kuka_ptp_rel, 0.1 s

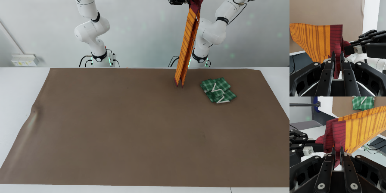R joints 39 1 7 -76 41 99 34, 292 157 544, -27 68 -68, 13 -68 -73, 12. L joints -60 -49 19 -110 -9 95 -42, 285 206 557, 12 -63 -76, -2 -77 63, 12. Camera 1052 -40 879, -59 0 -81, -1 100 1

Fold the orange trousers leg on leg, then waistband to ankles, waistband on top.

R: GRIP(0.0)
L: GRIP(0.5)
